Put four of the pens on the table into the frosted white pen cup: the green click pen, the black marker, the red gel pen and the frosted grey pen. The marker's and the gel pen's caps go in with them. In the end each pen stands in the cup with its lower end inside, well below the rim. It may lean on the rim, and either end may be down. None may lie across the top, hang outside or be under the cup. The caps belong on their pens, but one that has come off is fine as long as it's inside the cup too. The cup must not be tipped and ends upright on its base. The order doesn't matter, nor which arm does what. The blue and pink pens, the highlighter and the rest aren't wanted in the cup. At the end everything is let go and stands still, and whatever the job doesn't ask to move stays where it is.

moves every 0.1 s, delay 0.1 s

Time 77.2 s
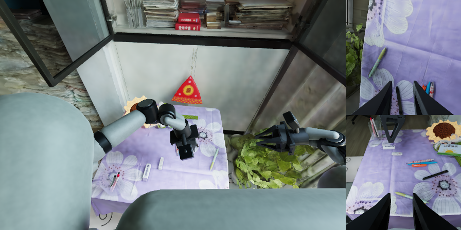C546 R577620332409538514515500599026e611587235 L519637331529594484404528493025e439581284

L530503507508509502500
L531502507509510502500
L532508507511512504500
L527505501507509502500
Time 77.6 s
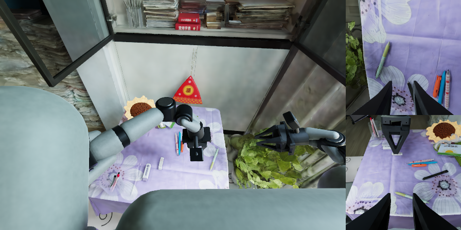C546 R577620332409538514515500599026e611587235 L529641334520598493403521510025e448581290

L527504502507510502500e521495513
L526509505510512504500e525493515
L522505503507510503500
L521502502507509501500
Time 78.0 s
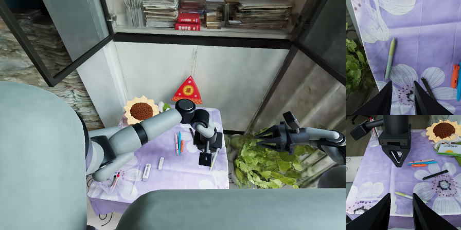C546 R577620332409538514515500599026e611587235 L539645335513599502404512526025e457581295

L517507504508510503500
L516509502507509503500
L516507499504507501500
L511507501503505500500
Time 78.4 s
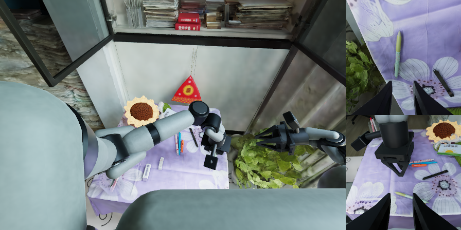C546 R577620332409538514515500599026e611587235 L545648337509599511408505538025e464582296

L507509499502504501500
L507507498502503500500
L508506497501503500500
L507507497501503500500
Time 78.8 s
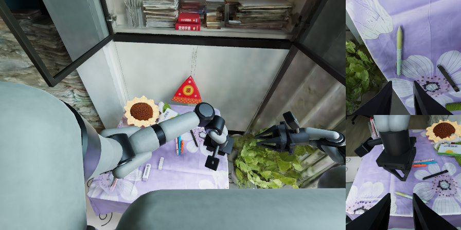C546 R577620332409538514515500599026e611587235 L547650338508599515409501542025e467582297

L507507498501503500500
L506506497501503500500
L504504497
L503502496
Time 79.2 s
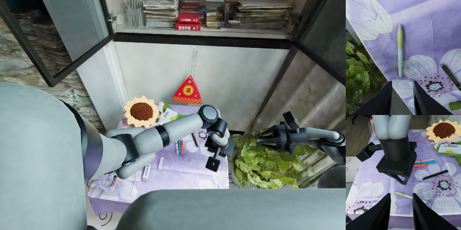C546 R577620332409538514515500599026e611587235 L548652338507598517411498545025e469582297

L502501497
L502501497
L502501497
L502501497
L502501498
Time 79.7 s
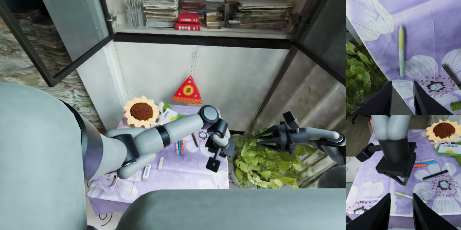C546 R577620332409538514515500599026e611587235 L549652338507598517411499545025e470582297

hold
hold
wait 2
L499511497
L497521495
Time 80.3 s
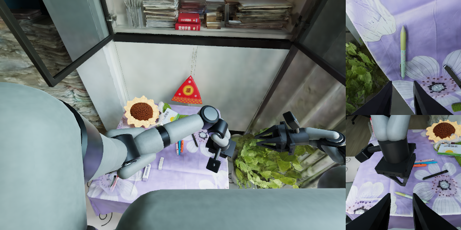C546 R577620332409538514515500599026e611587235 L549653338508598517411499546025e470583297

L496531492498500500500
L496531493
L498526496
L501518497
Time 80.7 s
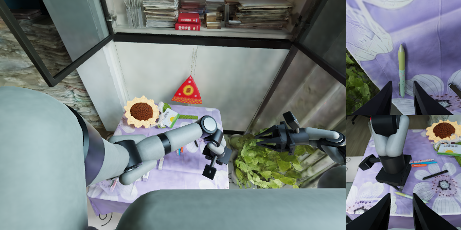C546 R577620332409538514515500599026e611587235 L547663335507599515412499547025e471585295

L501514499
L501512500
L501511500
L502509500
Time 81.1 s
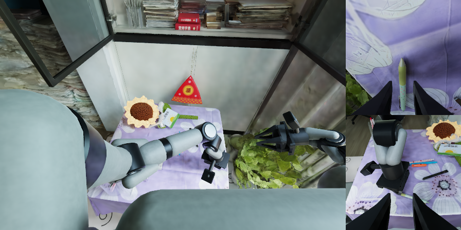C546 R577620332409538514515500599026e611587235 L547670334508599515412500547025e473587293

L502507501
L502507501
L501508501
L501508501
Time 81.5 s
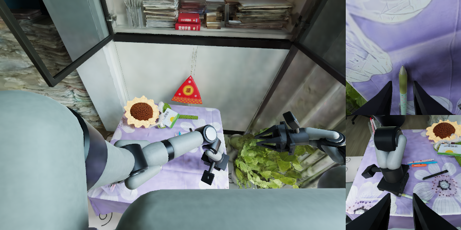C546 R577620332409538514515500599026e611587235 L547673334508599515412500547025e474587293

L501504501
L501501501
L502499501
L502499501
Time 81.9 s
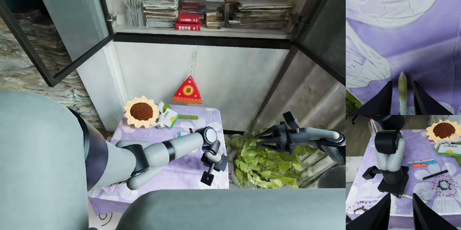C546 R577620332409538514515500599026e611587235 L547675334508599515412500547025e475588293

L502500501
hold
hold
hold
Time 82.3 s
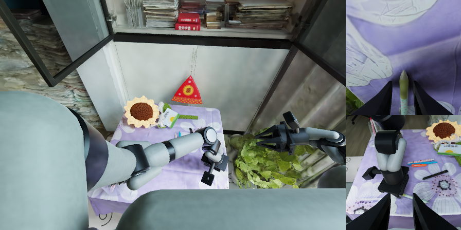C546 R577620332409538514515500599026e611587235 L547675334508599515411500546025e475588293

hold
L500501500500500500495
L499501500500500500495
L500501500500500500488
L499501500500500500490
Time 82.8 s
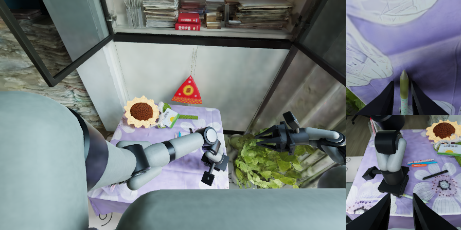C546 R577620332409538514515500599026e611587235 L547675334508599515411500546018e475588293

L499501500500500500494
hold
hold
hold
L500501500500500500495
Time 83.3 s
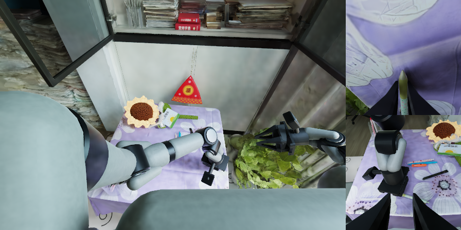C546 R577620332409538514515500599026e611587235 L547675334508598515411500546010e475588293

L500500500500500500495
L500501500500500500495
L500501500500500500495
L500501500500500500495
